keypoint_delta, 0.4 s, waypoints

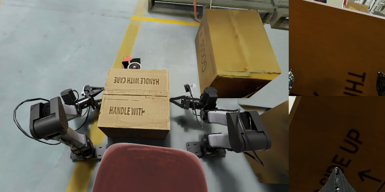R 138 739 358, -97 12 23, 22 86 46, 0. L -242 771 413, 84 14 52, 2 -97 22, 94. Camera 881, -1 89 46, 100 1 0

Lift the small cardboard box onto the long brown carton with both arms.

R485499502501503505502503505 L518498501500502500499502498
